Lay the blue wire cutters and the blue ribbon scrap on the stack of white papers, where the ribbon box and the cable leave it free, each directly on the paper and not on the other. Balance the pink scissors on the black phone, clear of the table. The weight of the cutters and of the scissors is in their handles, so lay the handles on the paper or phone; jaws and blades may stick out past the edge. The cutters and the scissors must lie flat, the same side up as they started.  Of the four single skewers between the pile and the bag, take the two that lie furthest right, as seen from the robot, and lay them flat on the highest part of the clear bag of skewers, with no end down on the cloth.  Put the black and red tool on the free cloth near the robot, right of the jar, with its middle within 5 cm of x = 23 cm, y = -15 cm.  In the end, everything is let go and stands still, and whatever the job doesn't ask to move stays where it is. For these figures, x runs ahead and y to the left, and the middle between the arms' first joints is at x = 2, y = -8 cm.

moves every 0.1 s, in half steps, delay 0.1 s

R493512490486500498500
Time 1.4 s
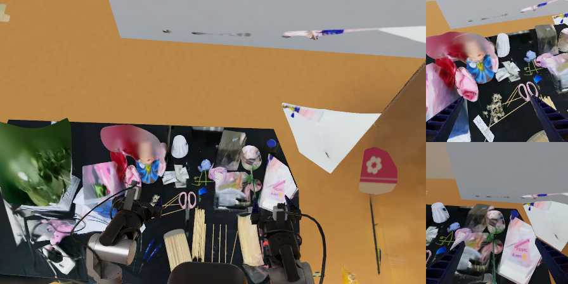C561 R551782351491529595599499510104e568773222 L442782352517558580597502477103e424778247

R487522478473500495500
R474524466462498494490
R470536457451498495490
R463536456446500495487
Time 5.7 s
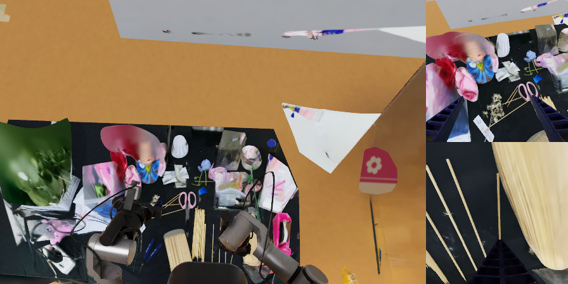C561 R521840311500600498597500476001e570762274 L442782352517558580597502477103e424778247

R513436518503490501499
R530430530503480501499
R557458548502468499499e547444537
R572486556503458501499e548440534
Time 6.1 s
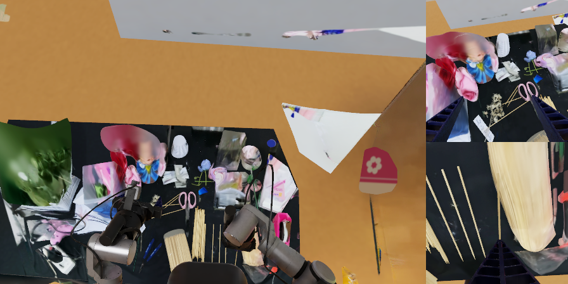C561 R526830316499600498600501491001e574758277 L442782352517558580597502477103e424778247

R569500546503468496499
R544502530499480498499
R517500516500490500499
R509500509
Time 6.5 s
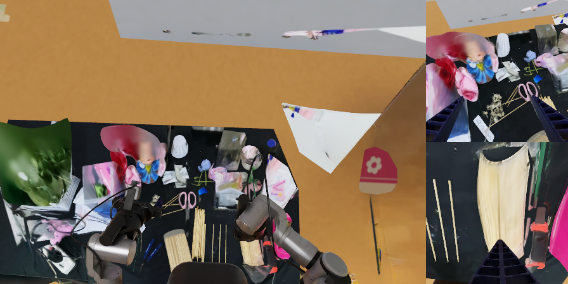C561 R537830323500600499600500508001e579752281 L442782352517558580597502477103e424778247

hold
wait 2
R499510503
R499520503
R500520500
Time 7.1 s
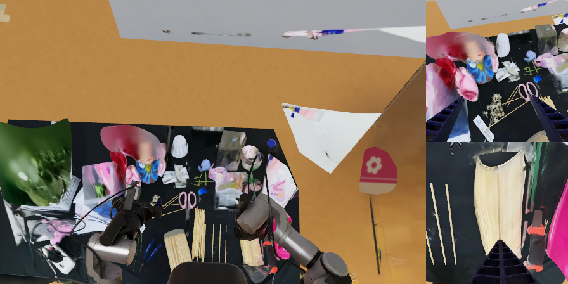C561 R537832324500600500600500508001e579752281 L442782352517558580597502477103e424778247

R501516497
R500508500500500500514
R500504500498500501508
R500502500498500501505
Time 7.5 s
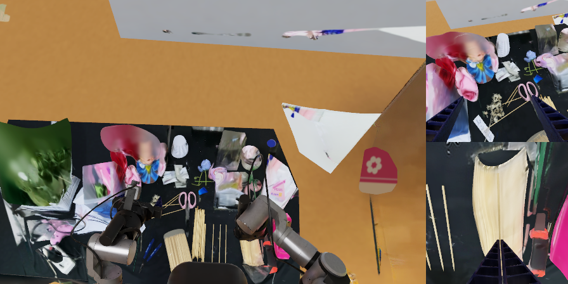C561 R537833324500600499600500508011e578752281 L442782352517558580597502477103e424778247

hold
hold
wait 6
R495482498
R492462497
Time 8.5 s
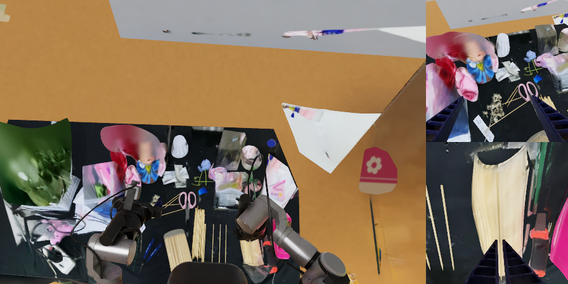C561 R536831323500600498600500508009e576753281 L442782352517558580597502477103e424778247

R456472492502506499500
R423492484502512499500
R405502473501510502505
R415502477500512500505e455504522
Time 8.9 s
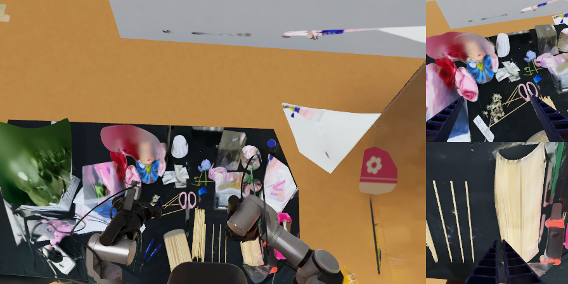C561 R521829320500600499600500499012e571753284 L442782352517558580597502477103e424778247

R438502482500508500505e468494522
R461502492502504499500
R484504494
R495502498
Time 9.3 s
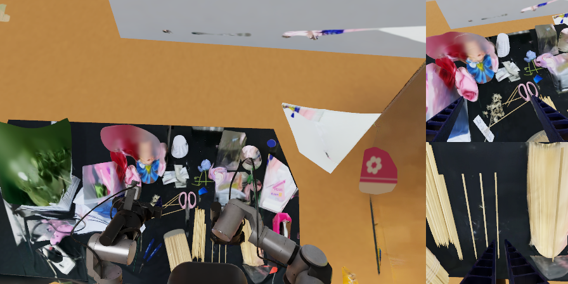C561 R513829318499600499600501496015e567754286 L442782352517558580597502477103e424778247

hold
hold
R503518501
R503536501
R501546497
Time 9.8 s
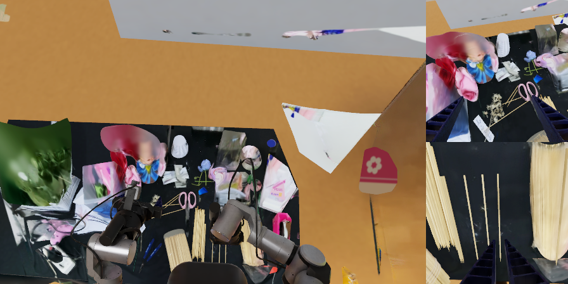C561 R514833319499600500600501496015e566755286 L442782352517558580597502477103e424778247

R503548496
R503540496
R503534496
R501522497
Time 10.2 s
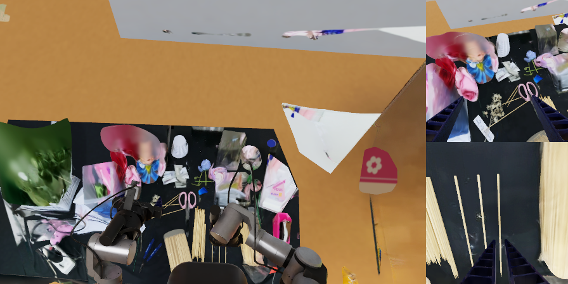C561 R514841319500600500600500496015e564757284 L442782352517558580597502477103e424778247

R503514496
R501506497499500498484
R501504497497500499484
R501502497498500501495
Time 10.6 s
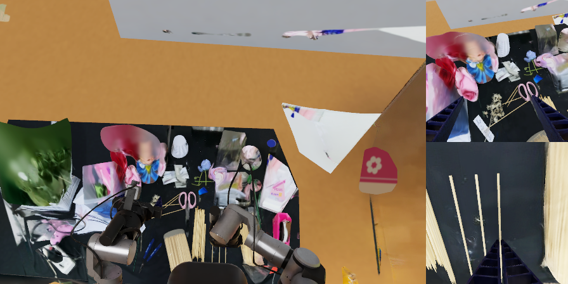C561 R514842318500600499600500496001e563757284 L442782352517558580597502477103e424778247

hold
hold
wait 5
R500476500
R500450500
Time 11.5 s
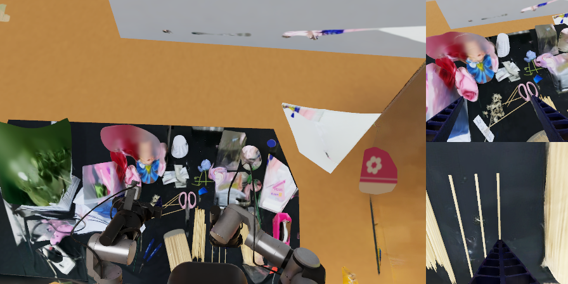C561 R514841318500600498600500496001e565756284 L442782352517558580597502477103e424778247

R520434510503496501499
R542430517503492501499
R572458525502488499499
R586484529503484501499
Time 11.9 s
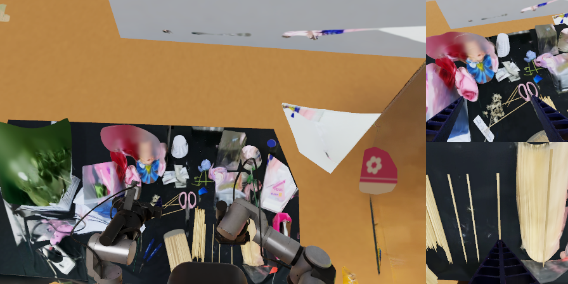C561 R525830321500600499600500503001e573752284 L442782352517558580597502477103e424778247

R575498521500488500499
R551498513500494500499e532476498
R520498508e517484503
R510498506
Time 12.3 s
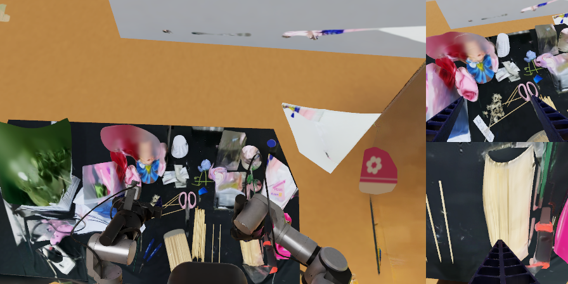C561 R535830323500600499600500507001e579748284 L442782352517558580597502477103e424778247

R497498504
R497498504
R496498502
R497498504
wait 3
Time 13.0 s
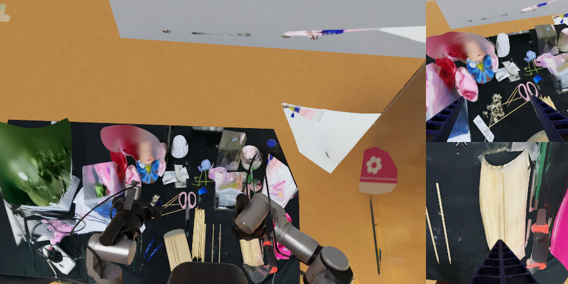C561 R534829323500600499600500507001e579748284 L442782352517558580597502477103e424778247

hold
R500510500
R500520500500498500499
R502520499
R503516496
R502508499500500500514
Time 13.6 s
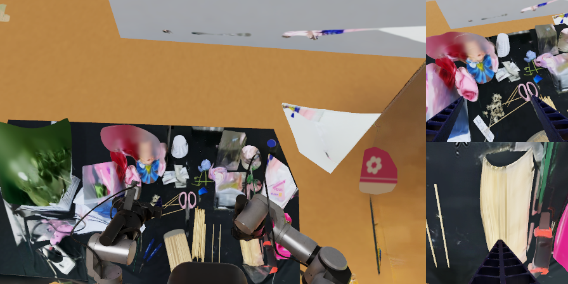C561 R534832324500600499600500508001e579748284 L442782352517558580597502477103e424778247

R502504499500500500508
R502502499500500500505
hold
hold
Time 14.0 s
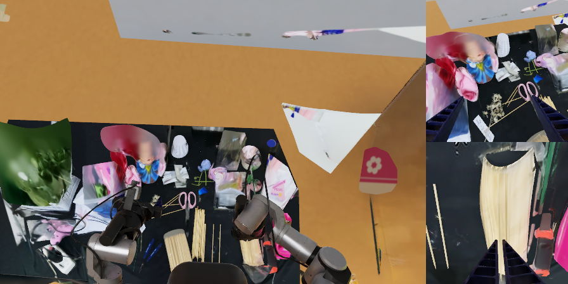C561 R534833324500600499600500508009e579748284 L442782352517558580597502477103e424778247

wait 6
R512480497498500496500
R525458492496500491500
R562466485491500478519
R595486476489500468519
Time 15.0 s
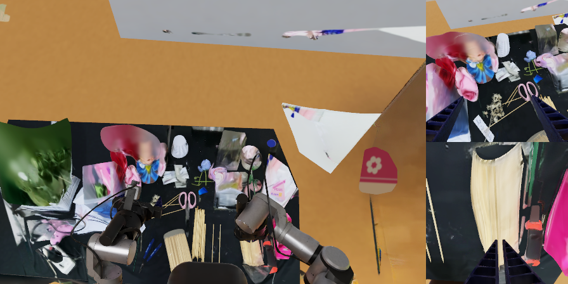C561 R541828321508600496599493509017e580746284 L442782352517558580597502477103e424778247

R588498475488502470518
R563498483490502480509e508476512
R529498495496500491505e505478511
R512498501
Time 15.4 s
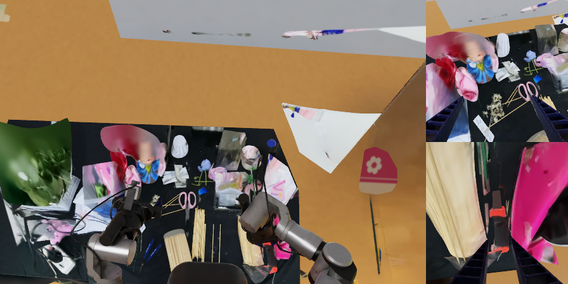C561 R555828317523597489597478509035e582743286 L442782352517558580597502477103e424778247

hold
hold
hold
R503516501495502498500
R507536501488502497500
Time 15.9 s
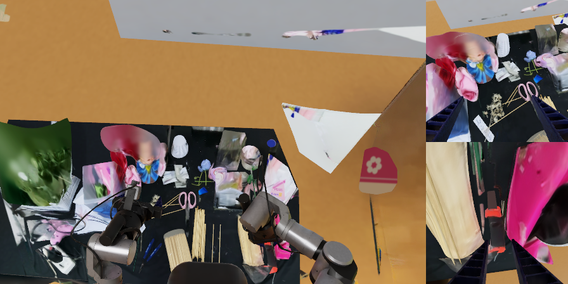C561 R555830317524596486597478510035e579744287 L442782352517558580597502477103e424778247

R510546502485504496500
R510548502488504497500
R509540500493504499500e473504513
R509534500e484500508
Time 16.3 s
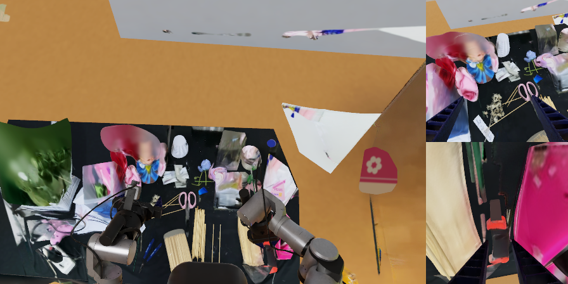C561 R555838317523595478597478509035e574746289 L442782352517558580597502477103e424778247

R508520503
R506512499
R506506499501500497473
R506504499501500497473
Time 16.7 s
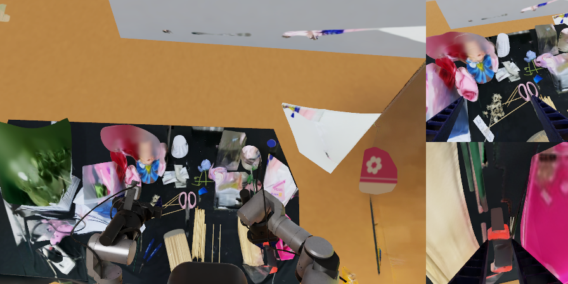C561 R556841318524595479597477509030e572746290 L442782352517558580597502477103e424778247

R504502498499500498480
R504502498499500498480
R504502498500500500480
R504502498
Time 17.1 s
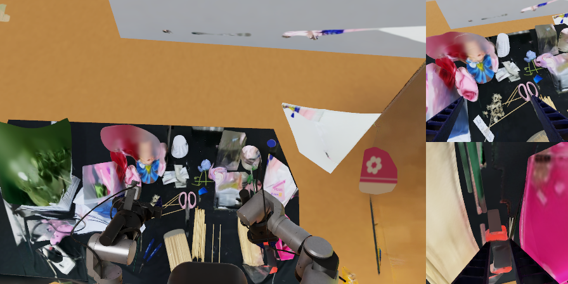C561 R556841318524595479597477509029e571746290 L442782352517558580597502477103e424778247

R504502498
hold
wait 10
R499478498
R496452497
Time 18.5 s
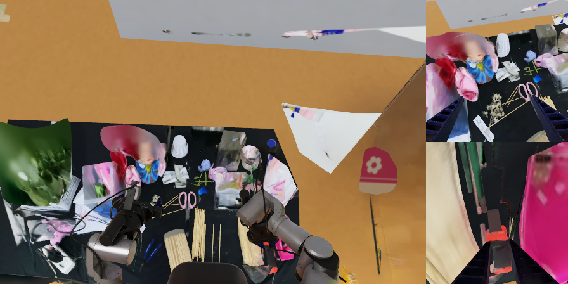C561 R556840317525595479597477509029e573745290 L442782352517558580597502477103e424778247

R488424499
R479408503
R444430490501500502490
R416458474501502502490e478478524
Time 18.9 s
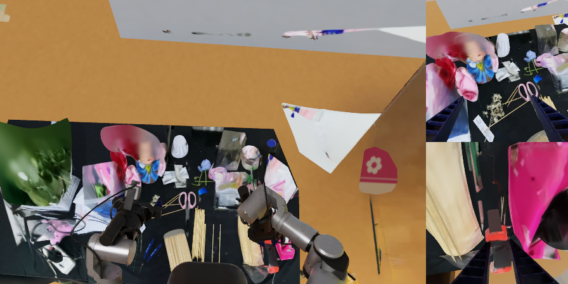C561 R550824315524594478597476506029e574740292 L442782352517558580597502477103e424778247

R396484460499502503490e461488526
R399496462502504499490
R397510457
R404516458500502500490
